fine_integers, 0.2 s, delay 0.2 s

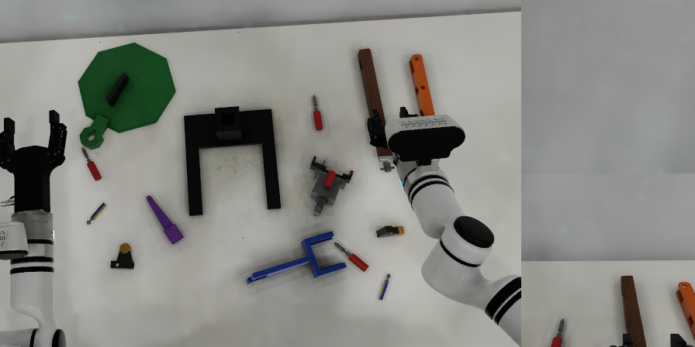R 484 -247 64, 79 2 -61, 1 -100 -2, 40. L 489 300 148, 100 2 -1, 2 -99 14, 62. Camera 111 -3 1038, 29 -3 -96, -9 -100 0
48383,-24728,6381,-28024,69,-13683,3966,48855,30010,14806,21627,1758,21514,6200

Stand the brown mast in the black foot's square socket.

47103,-24335,5199,-28247,-381,-13328,3946,48855,30010,14806,21627,1758,21514,6200
